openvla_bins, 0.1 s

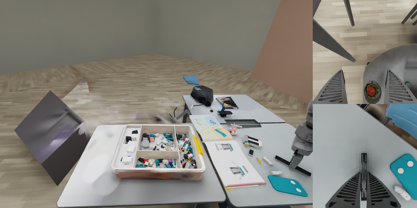R 671 298 621, 14 86 49, -74 42 -53, 14. L -241 603 545, 1 63 77, 100 1 -2, 119. Base. Camera 590, 0 -86 -51

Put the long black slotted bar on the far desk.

128 128 128 128 128 128 66 128 128 128 128 128 128 252 128 128 128
